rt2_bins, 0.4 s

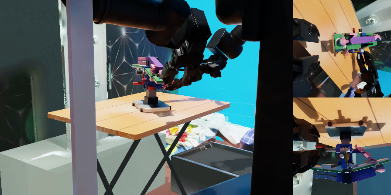R 426 -79 86, 30 92 -26, 8 25 97, 20. L 177 69 131, 64 -29 -71, -42 -91 0, 35. Camera -696 858 311, 78 -60 -20, -61 -79 0

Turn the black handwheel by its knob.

0 130 134 126 128 128 128 190 128 128 128 128 128 128 142
